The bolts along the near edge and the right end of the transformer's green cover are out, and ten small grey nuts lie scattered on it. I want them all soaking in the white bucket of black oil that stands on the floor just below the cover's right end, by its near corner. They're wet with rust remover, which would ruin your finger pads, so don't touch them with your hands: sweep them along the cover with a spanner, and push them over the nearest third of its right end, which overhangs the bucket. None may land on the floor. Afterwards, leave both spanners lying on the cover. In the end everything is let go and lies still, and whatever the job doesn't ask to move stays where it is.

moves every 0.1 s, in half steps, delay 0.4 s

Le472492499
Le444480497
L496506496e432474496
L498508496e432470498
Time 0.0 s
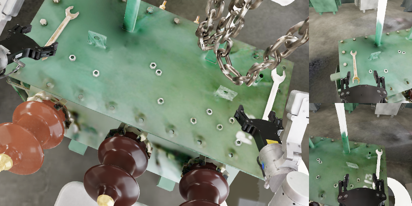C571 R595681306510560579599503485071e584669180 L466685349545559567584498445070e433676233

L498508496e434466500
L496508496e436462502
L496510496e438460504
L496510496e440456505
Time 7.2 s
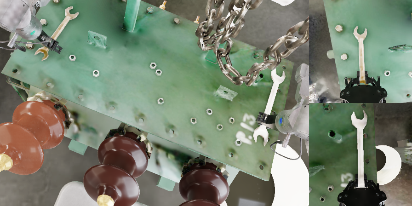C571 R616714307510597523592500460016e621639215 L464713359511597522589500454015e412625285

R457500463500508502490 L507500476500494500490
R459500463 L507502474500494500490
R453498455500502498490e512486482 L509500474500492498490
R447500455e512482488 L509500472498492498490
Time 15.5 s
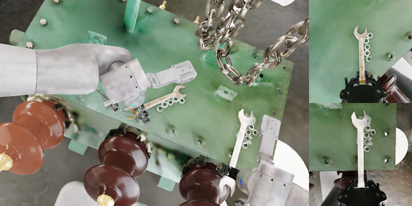C571 R589713274509597524593500464016e632616206 L528713315523597511544500410015e440624297

L498486504
L498484506e500472504
L498486504e502470506
L498492506
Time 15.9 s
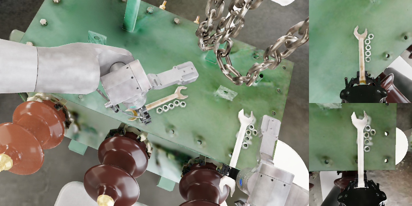C571 R589713274509597524593500464016e632616206 L529711314523597511543500410015e441621298

hold
hold
hold
hold
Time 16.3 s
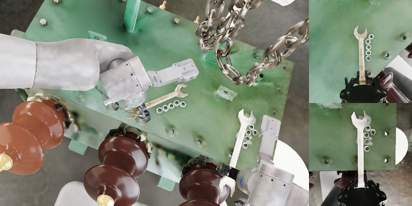C571 R589713274509597524593500464016e632616206 L528709315523597511543500410015e441617299

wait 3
R502500498500504500490 L486500508
R502500496500508500490 L474500519500496498490
R508500490500512500490 L453500533500490500490
R512500484500516500490 L441500541500488500490
R512502486500514500490 L451500535500492500490
R520502480500508500490 L453500533500492502490e472482495
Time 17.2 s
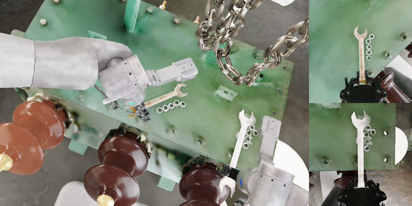C571 R589713274510597524593500462016e632616206 L527709316524597511543500410015e439617299

R529500471500506500490 L445500539500490502490e470480493
R531500471500506500490 L449498539502490500490
R535500475 L449498539502488500490
R541502475 L445500539500488500490
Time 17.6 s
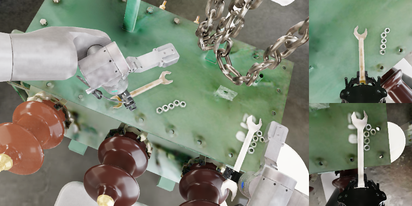C571 R591713271512597523589500454016e632615203 L518709322523597512549499413015e432615297

R539502479 L449500539500490500490
R536500483 L447500537500490502490
R536500487 L445500539500490502490
R532500491 L455500533500492500490
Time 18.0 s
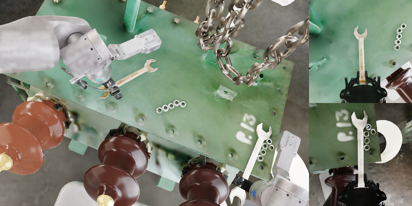C571 R598713266512597523588500452016e634612196 L508709330522596514555500416015e427613295

R524500493 L465500527500492500490
R520500496 L467500523500492500490
R516500498 L476500517e496486498
R508486502 L486504510e502486502
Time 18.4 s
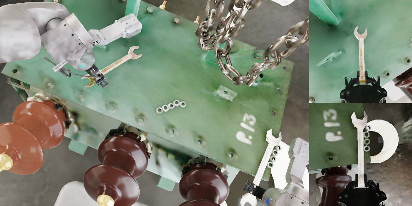C571 R604714262512597522588500452016e634610190 L498709337521597515560500420015e422612294

R502476504 L492506506
R502474506 L492508506
R502480504 L496506504
R502490504 L498510500
